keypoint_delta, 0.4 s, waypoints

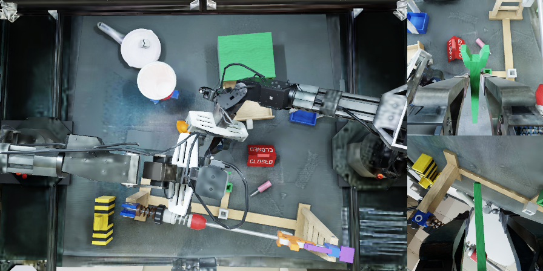R -25 723 4, -47 65 -60, 86 48 -15, 35. L 8 626 -41, 63 77 -10, -16 -1 -99, 11. Camera 846, -2 100 7, 100 2 0

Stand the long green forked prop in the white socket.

R497495501498498500497500500 L500500500502500511498500489
